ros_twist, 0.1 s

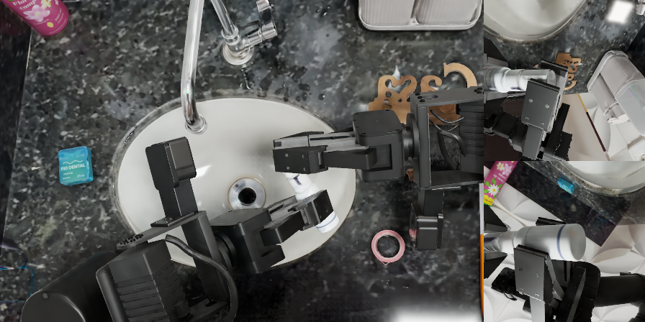R 332 62 177, -11 99 3, -56 -9 82, 19. L 280 40 144, 47 -68 -57, -7 -67 74, 27. Camera 174 -5 859, 21 17 -96, 4 -99 -16

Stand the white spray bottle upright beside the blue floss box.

right_twist: {linear: {x: -0.011, y: -0.009, z: -0.006}, angular: {x: 0.00, y: 0.00, z: 0.00}}
right_gripper: {position: 0.007}
left_twist: {linear: {x: 0.000, y: 0.000, z: 0.000}, angular: {x: 0.00, y: 0.00, z: 0.00}}
left_gripper: {position: 0.015}
